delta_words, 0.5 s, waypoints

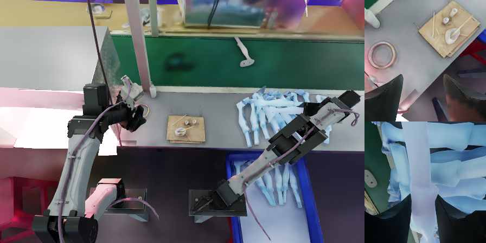R 551 800 498, 14 81 56, -7 58 -81, 32. L -142 668 388, 60 56 57, 70 -1 -71, 56. Camera 885, 2 88 48, 100 -2 0

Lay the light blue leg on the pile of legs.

R left 7 down 15 near 3 tipnear 1 tipleft 2 close 32 L right 0 tipaway 0 close 1
